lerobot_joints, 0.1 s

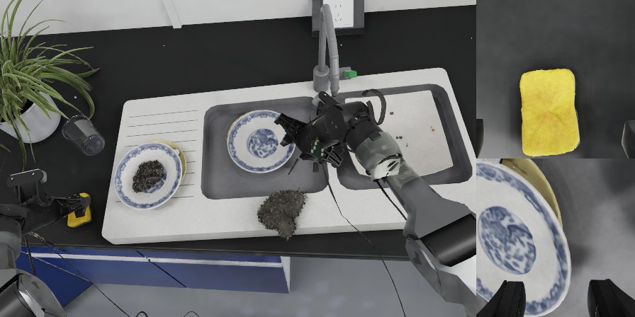R joints 27 132 -117 20 56 48, 467 18 91, 25 44 -86, -38 -77 -51, 35. L joints 46 100 -62 -31 34 56, 327 546 87, 53 12 -84, 22 -98 0, 81. Camera 19 -8 855, 48 17 -86, 7 -98 -16
{"right_j1.pos": 27.5, "right_j2.pos": 132.3, "right_j3.pos": -117.0, "right_j4.pos": 20.3, "right_j5.pos": 55.8, "right_j6.pos": 48.2, "right_grip.pos": 36, "left_j1.pos": 46.0, "left_j2.pos": 99.8, "left_j3.pos": -62.0, "left_j4.pos": -31.1, "left_j5.pos": 33.7, "left_j6.pos": 55.6, "left_grip.pos": 82}

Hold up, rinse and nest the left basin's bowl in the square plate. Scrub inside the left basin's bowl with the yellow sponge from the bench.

{"right_j1.pos": 27.5, "right_j2.pos": 133.4, "right_j3.pos": -117.9, "right_j4.pos": 22.0, "right_j5.pos": 55.8, "right_j6.pos": 47.7, "right_grip.pos": 36, "left_j1.pos": 45.8, "left_j2.pos": 103.9, "left_j3.pos": -60.8, "left_j4.pos": -33.7, "left_j5.pos": 30.9, "left_j6.pos": 55.6, "left_grip.pos": 82}
